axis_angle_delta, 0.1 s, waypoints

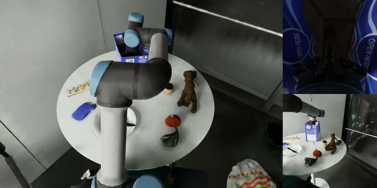R 689 215 114, -7 14 -99, 44 -88 -15, 13. Camera -202 -4 870, 66 11 -75, 17 -99 0

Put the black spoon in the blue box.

position: 0.0 -0.2 -3.6; rotation: -0.48 0.70 -0.53 0.4; gripper: 0.0
